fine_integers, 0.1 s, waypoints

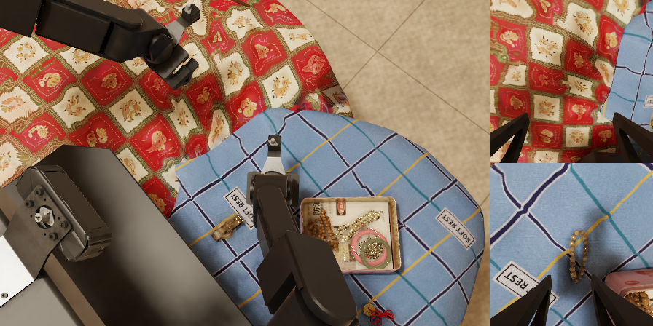R 413 31 62, 25 17 -95, 72 -69 7, 42. L 387 327 208, 19 2 -98, 12 -99 1, 89. Camera 137 -203 1285, 21 25 -95, 77 -64 0
41310,3069,6153,-27933,-12144,-4685,4239,38748,32713,20805,-31173,-1815,-3077,8882

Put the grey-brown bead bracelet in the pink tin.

41514,2267,5147,-28243,-11860,-4589,4278,38705,32660,20748,-31150,-1872,-3098,8989
